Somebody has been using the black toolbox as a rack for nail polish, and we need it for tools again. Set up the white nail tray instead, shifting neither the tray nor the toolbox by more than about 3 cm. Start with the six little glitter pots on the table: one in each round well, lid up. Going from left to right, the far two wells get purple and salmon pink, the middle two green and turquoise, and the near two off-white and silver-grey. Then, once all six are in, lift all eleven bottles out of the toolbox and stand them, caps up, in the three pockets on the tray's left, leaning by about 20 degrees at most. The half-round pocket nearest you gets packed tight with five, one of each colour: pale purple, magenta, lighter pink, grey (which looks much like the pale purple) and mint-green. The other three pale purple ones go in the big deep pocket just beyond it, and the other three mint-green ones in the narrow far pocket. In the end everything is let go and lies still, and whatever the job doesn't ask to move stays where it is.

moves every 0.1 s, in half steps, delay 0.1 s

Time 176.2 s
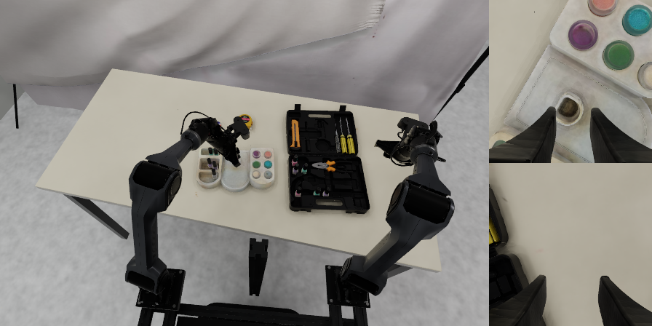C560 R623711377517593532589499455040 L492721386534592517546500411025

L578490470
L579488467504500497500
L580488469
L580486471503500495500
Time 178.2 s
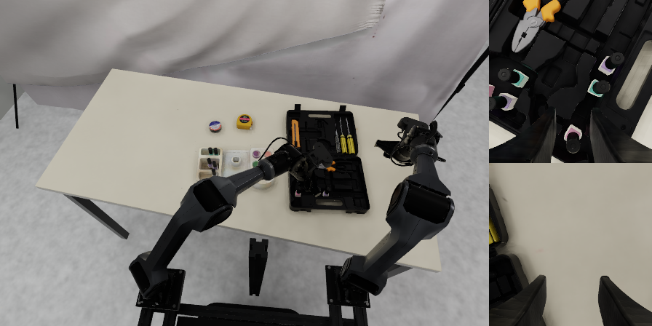C560 R623711377517593532589499455040 L553720361539590518543499410025

L536504485502498498500
L524510489
L517512495
L516512499
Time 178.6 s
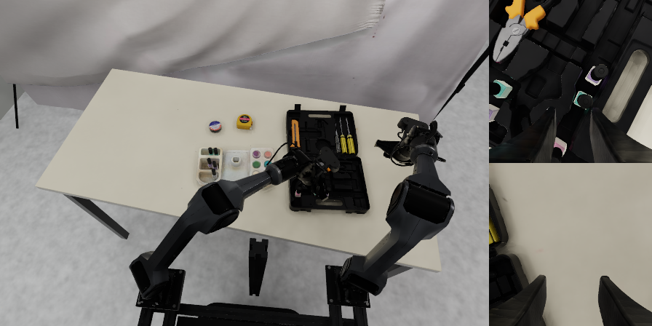C560 R623711377517593532589499455040 L556722358538591517543499410025

L518510499
L518506499505500495500
L518506501505500495500
L518508501
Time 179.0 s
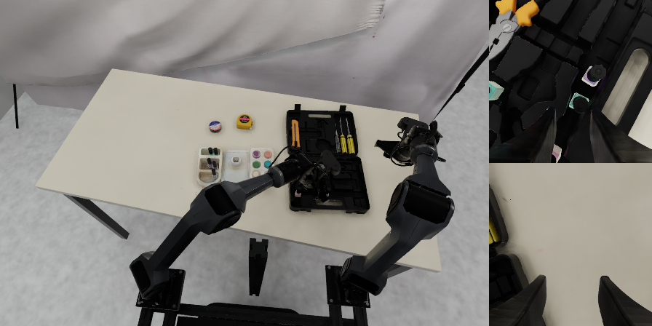C560 R623711377517593532589499455040 L558725358539590518543499410025

L514508499
L512502500
L511494502
L511490504
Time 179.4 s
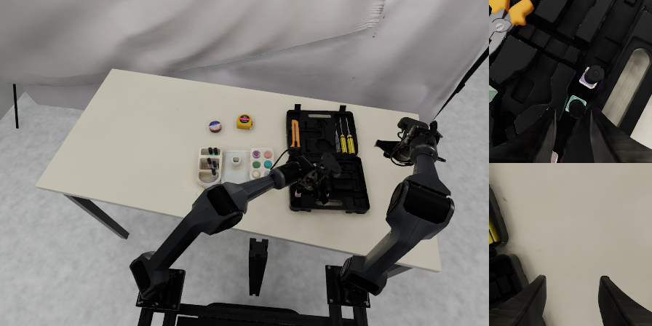C560 R623711377517593532589499455040 L558727357538591517543499410025

L511490504
L509492502
L504496499
hold
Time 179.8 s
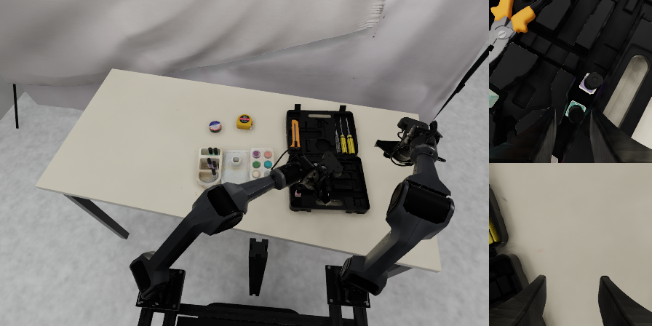C560 R623711377517593532589499455040 L560726357540590519543500410025

hold
hold
hold
L498508498
L498514498498500502500
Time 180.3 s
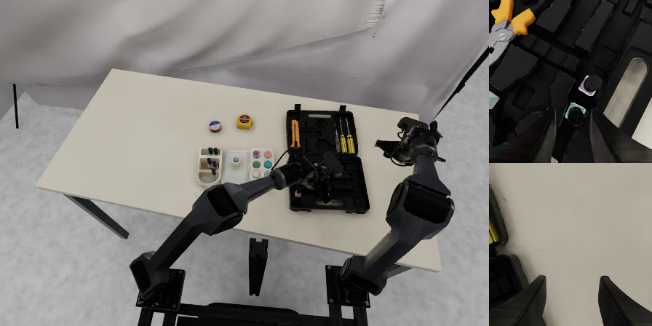C560 R623711377517593532589499455040 L560726358540590519543500410025

L499516496
L500520498497500505500
L498524498
L498526500
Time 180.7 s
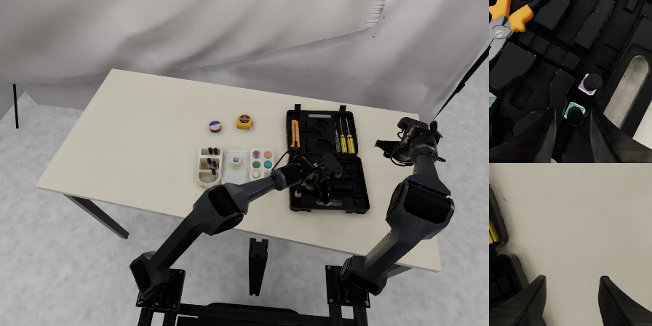C560 R623711377517593532589499455040 L560728357539590519543500410025

L498518500
L498512500
L498506502
hold
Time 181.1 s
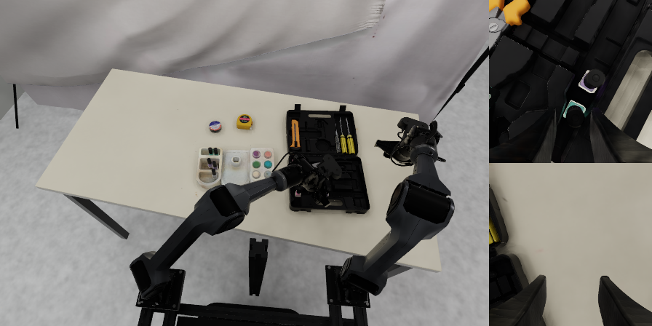C560 R623711377517593532589499455040 L560730357538591518543500410025

L498504502
L498504502
L498504502498500500481
L498502502500500500481
L500500502500500500492
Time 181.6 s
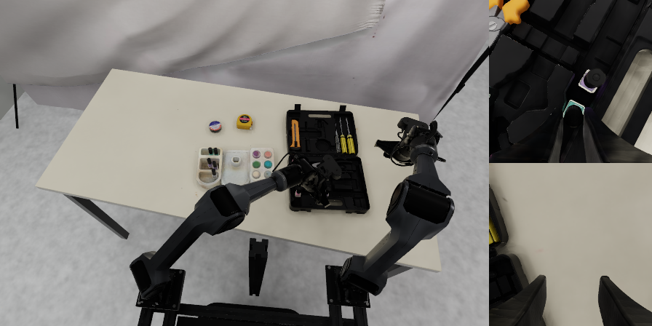C560 R623711377517593532589499455040 L560730357538591518543500410014

L500500500500500500493
L500500500500500500493
L500500500500500500493
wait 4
L498492500
L498482500
L498460500503500495490
L498436498505500493490
L494406499505500493490
L492388501
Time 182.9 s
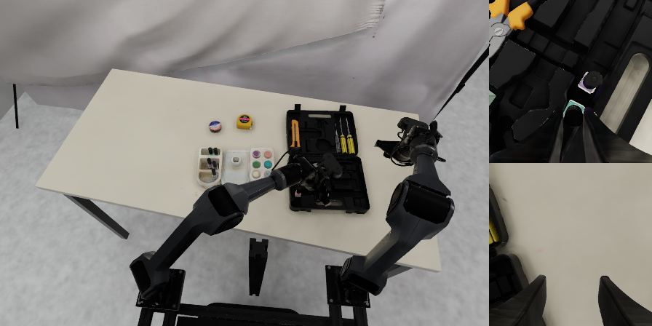C560 R623711377517593532589499455040 L560724357540589519543500410014

L475384507
L463382511502502502490
L443406521
L429430525502500502490
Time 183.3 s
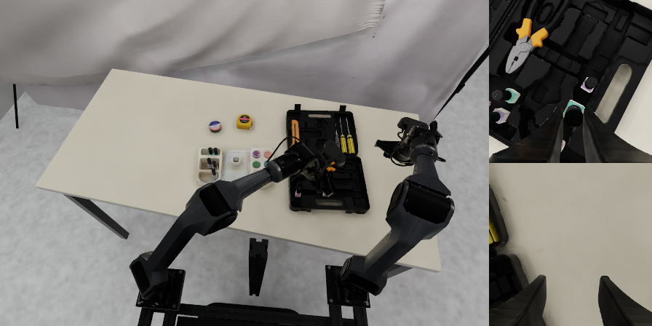C560 R623711377517593532589499455040 L556707359540589520543501410014

L420464527
L417488525500500502490
L420500527
L422500529502502500490
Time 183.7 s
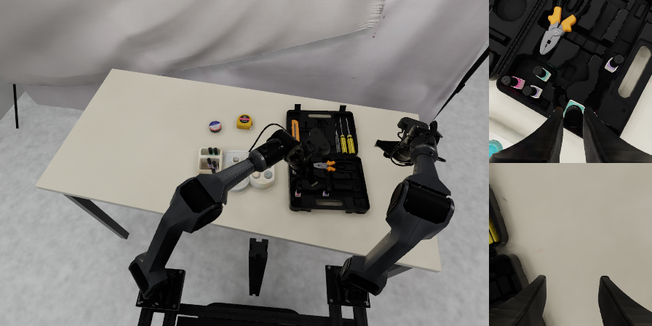C560 R623711377517593532589499455040 L542704364538590521543503410014

L422498529
L422496529504502497490
L423498526
L423498526504500497490
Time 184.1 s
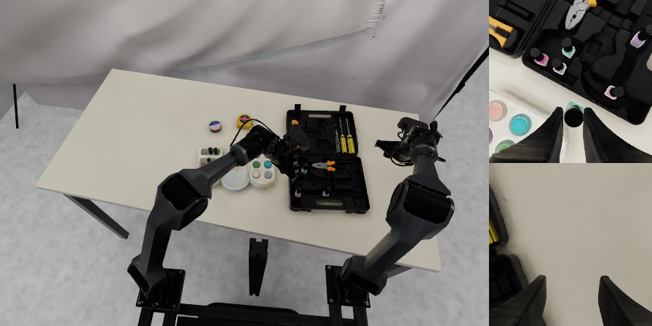C560 R623711377517593532589499455040 L529705370538590521542504410014

L423498526504500497490
L422498529504500499490
L422498529
L422500529504502499490
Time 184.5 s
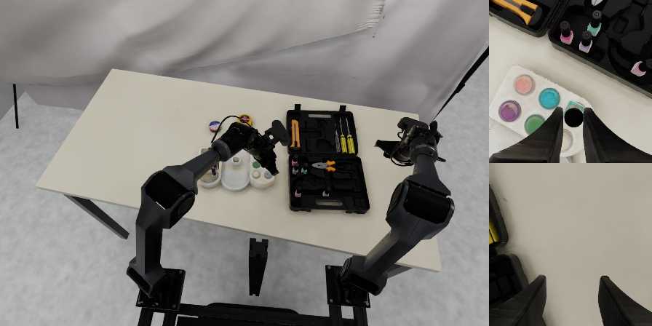C560 R623711377517593532589499455040 L515706375538590523543505410014

L421500527
L421500527
L421500527504500497490
L423500526
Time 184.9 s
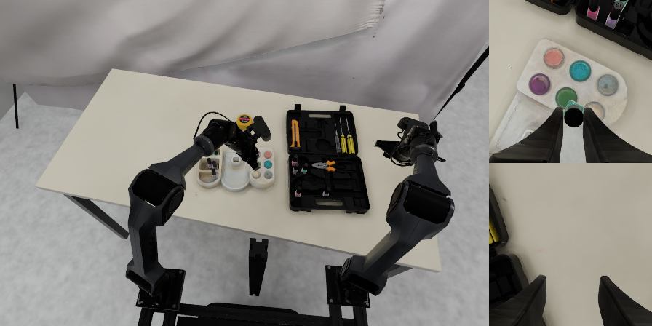C560 R623711377517593532589499455040 L502707380538590523542506409014

L423502526504500499490
L423502526
L423502524
L421502525502502500490
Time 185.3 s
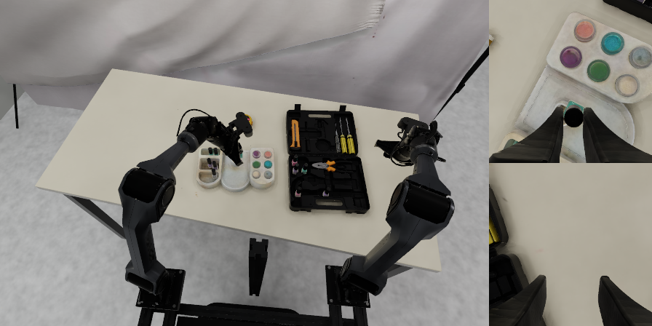C560 R623711377517593532589499455040 L488708386537589526543508410014

L422502520
L422506518
L424508518500502498490
L426510520
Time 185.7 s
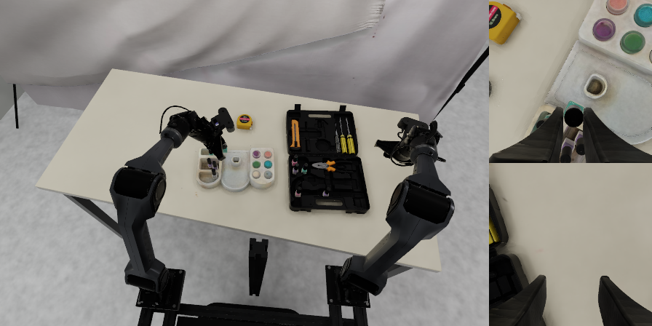C560 R623711377517593532589499455040 L475709391537589527542510410014

L454508513
L459508511
L463506511
L463504511
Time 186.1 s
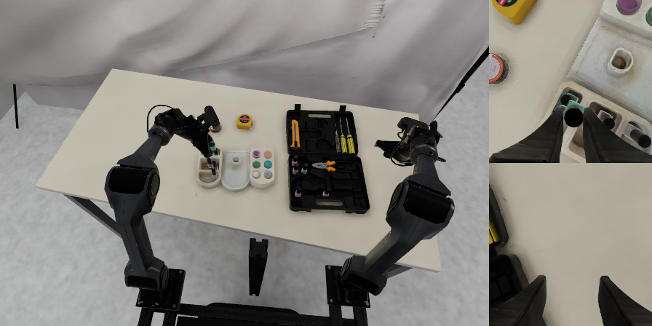C560 R623711377517593532589499455040 L466710394537589528542510410014

L471502507
L479506506498502498490
L486508503
L488510502
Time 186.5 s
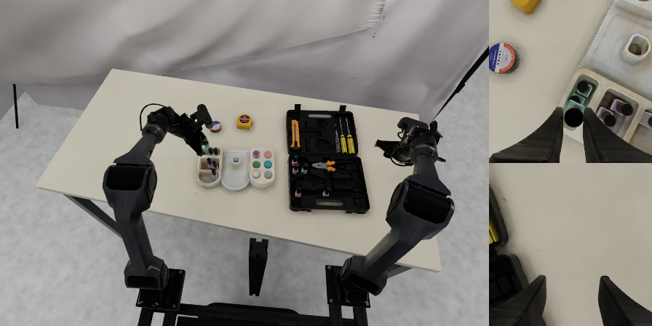C560 R623711377517593532589499455040 L460711396537589528542511410014

L488508500
L490506502
L492506501
L492506501
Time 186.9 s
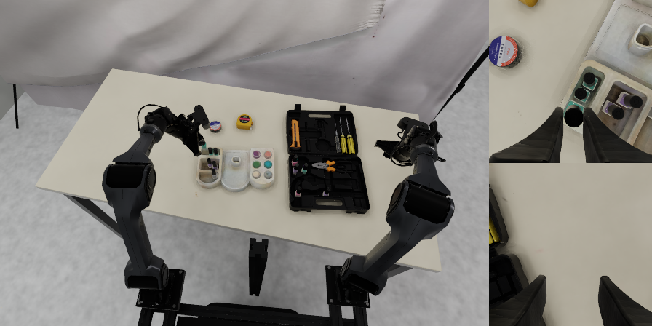C560 R623711377517593532589499455040 L458713397537589528542511410014

L494504499
hold
L503498495
L505498495
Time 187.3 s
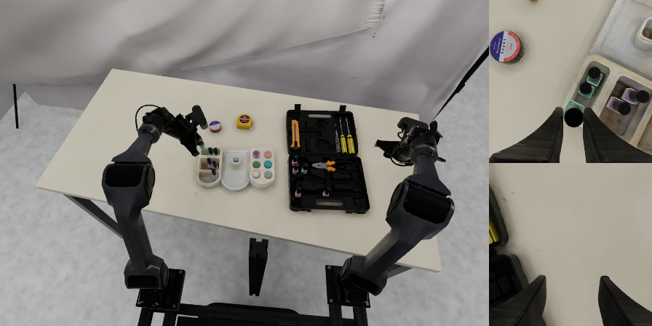C560 R623711377517593532589499455040 L456714398537589528542511410014

L507498495
L506498497
hold
hold
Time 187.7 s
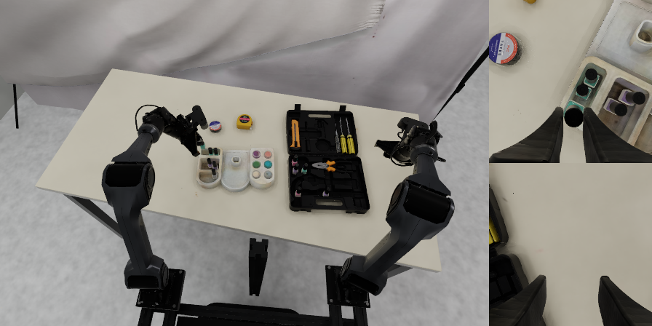C560 R623711377517593532589499455040 L457714397538588527542510410014

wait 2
L500508498
L501516496498500500490
L502536500492500501490
L504554499488500500490
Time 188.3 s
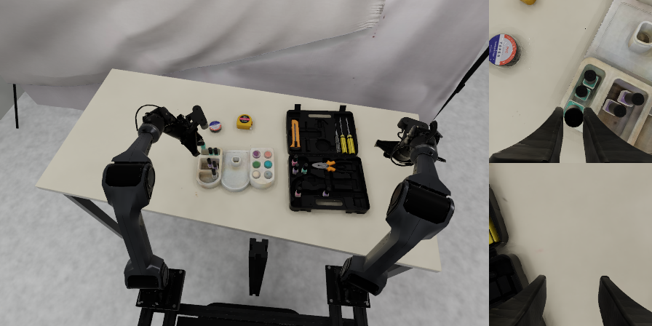C560 R623711377517593532589499455040 L457715397539589526541508409014

L504548501490500500490
L501540504492500501490
L499530506
L499528506496500501490
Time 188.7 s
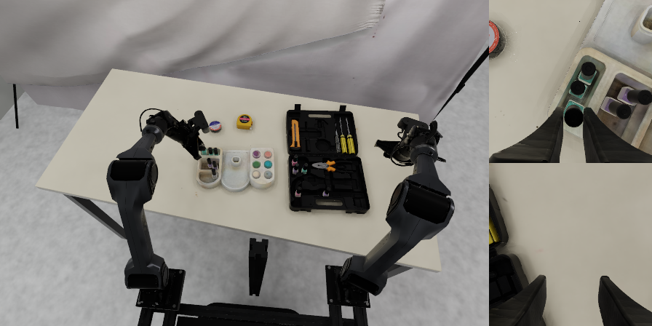C560 R623711377517593532589499455040 L457723397539590521541503409014

L499520504
L500516502
L501514504498500500490
L501516504
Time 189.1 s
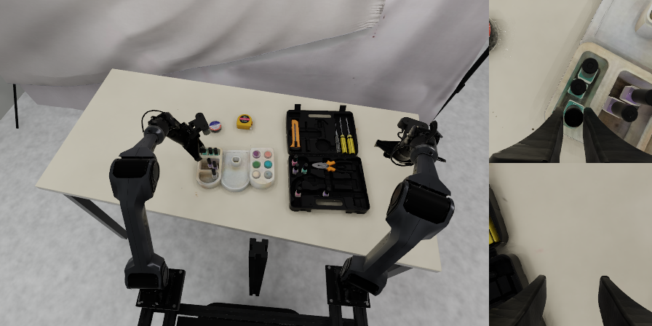C560 R623711377517593532589499455040 L457726397539590519541501409014

L503518504498500500490
L503518504498500502490
L501514504
L501508504
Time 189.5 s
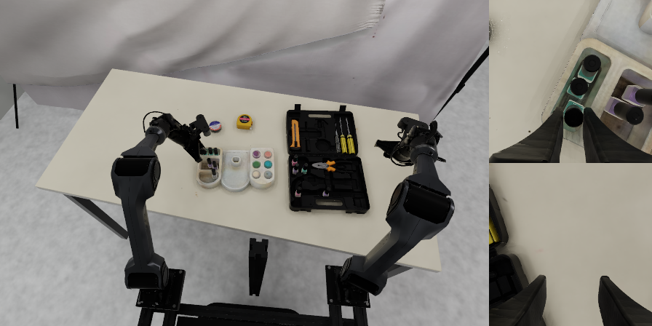C560 R623711377517593532589499455040 L457729397539591517541499409014

L498504502
hold
hold
L498502502500500502514
hold
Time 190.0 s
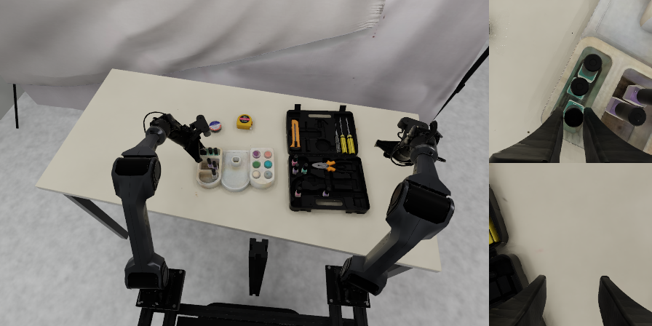C560 R623711377517593532589499455040 L457729397539591517541499409016

L500498502
L500496500502500502491
L500488500502500502491
L500480500504500499495
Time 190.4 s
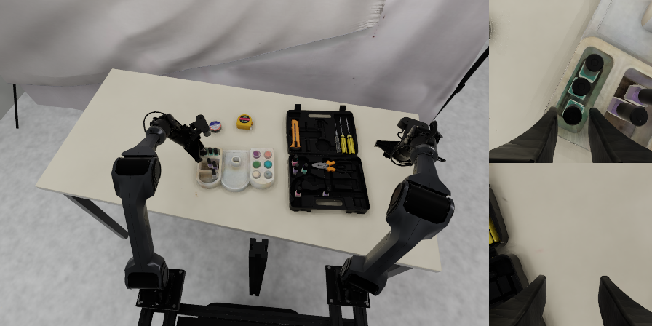C560 R623711377517593532589499455040 L457729398538591517541500409018

L506456499504496499500
L510434498502494500500
L529426493500490500508
L548426487500490500508
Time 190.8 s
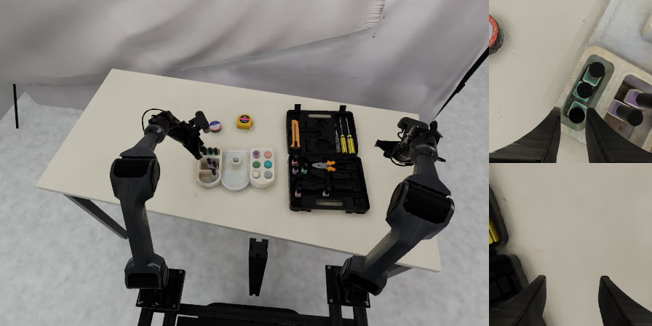C560 R623711377517593532589499455040 L458722399538590520545502411021

L570442481498488498500
L580458481498486498500
L584474481498484498500
L584486481500482498500
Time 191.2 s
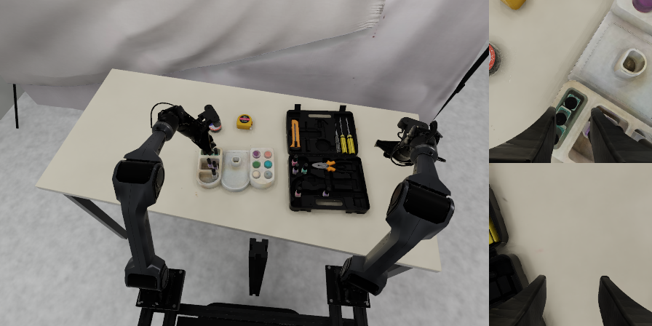C560 R623711377517593532589499455040 L470715396537591521550500413025

L582494481500482500500
L580500481500480500500
L580502481500480500500
L580502483500478498500
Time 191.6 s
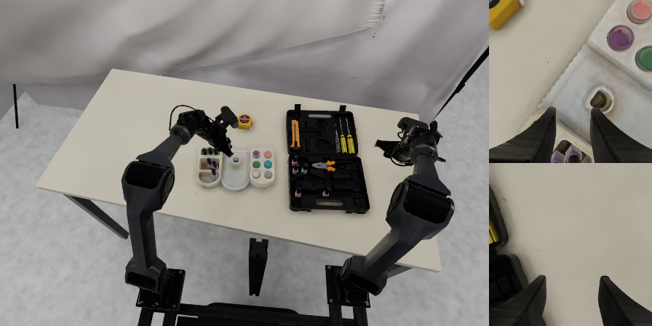C560 R623711377517593532589499455040 L484715393534591524558500419025

L580502483502478498500
L580504483502478498500
L583506485500478498500
L583508485500480498500
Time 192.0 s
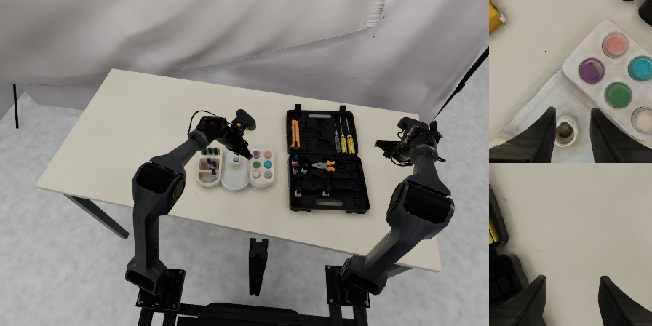C560 R623711377517593532589499455040 L498716390532591528567499426025

L583506489500480498500
L583504489502480498500
L583504489504478497500
L583504489504478497500
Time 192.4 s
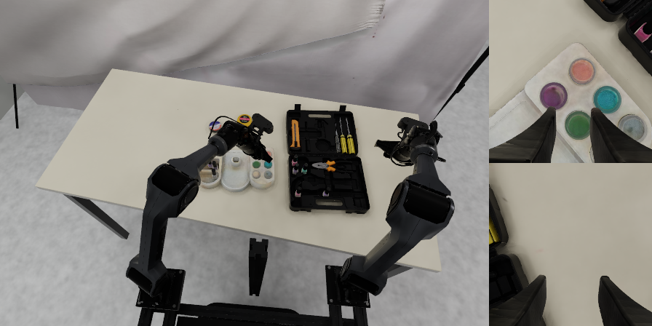C560 R623711377517593532589499455040 L511718387529591530575499433025

L583504489502480498500
L583504489502482498500
L581506487500482500500
L579508486500482500500
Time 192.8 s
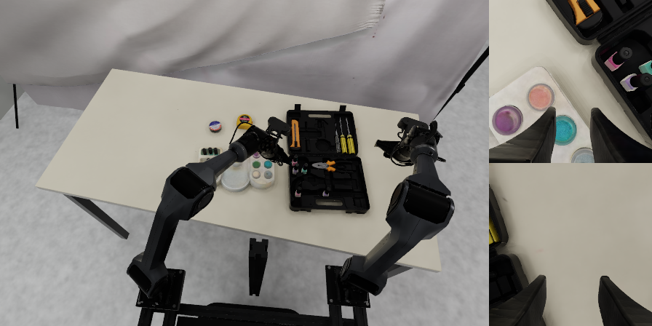C560 R623711377517593532589499455040 L526719385527590534581498441025

L551506489500488502500
L543506490500490502500
L541508492502492500500
L542508494502490500500
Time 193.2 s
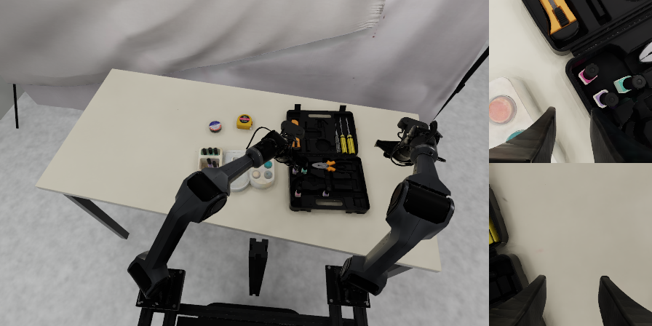C560 R623711377517593532589499455040 L535721384524590536584498446025

L533506492502494500500
L525510493500494502500
L518512497
L514512497
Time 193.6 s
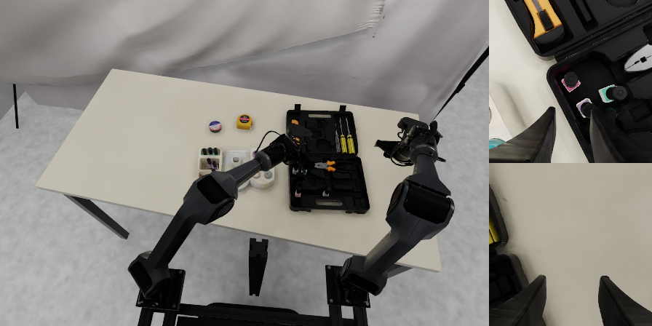C560 R623711377517593532589499455040 L540723383523590537586498449025

L512512498502496500500
L512510498
L514508497
L516508499
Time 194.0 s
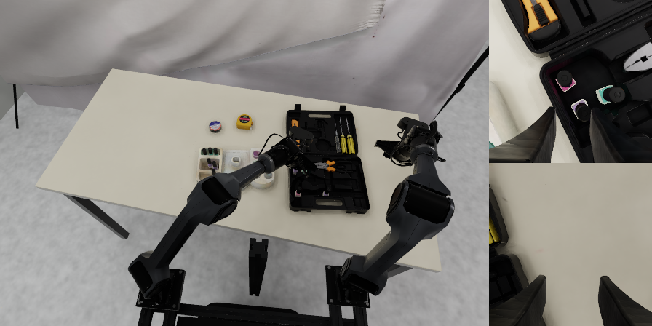C560 R623711377517593532589499455040 L541726382522590536587499451025

L514502501
L511498502
L509494502
L507492503
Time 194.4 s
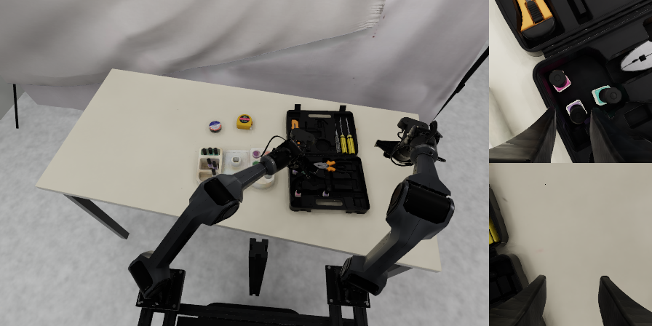C560 R623711377517593532589499455040 L542727382522590536587499451025

L507492503
L505494503
L504496501
L502496502
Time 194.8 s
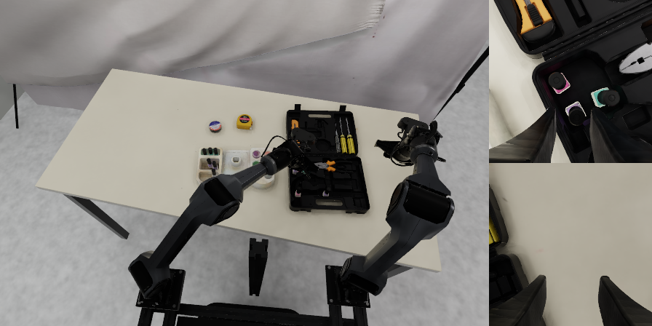C560 R623711377517593532589499455040 L543726382522590538587499451025

hold
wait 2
L502506500498498502500
L502512498
L501518496
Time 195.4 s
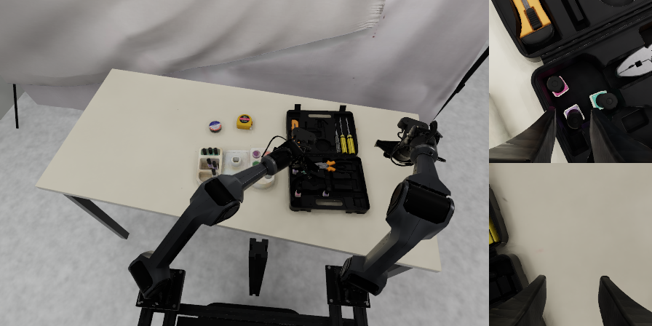C560 R623711377517593532589499455040 L544726382523589538587499451025

L497524496
L496524499497500505500
L494526499
L496518501
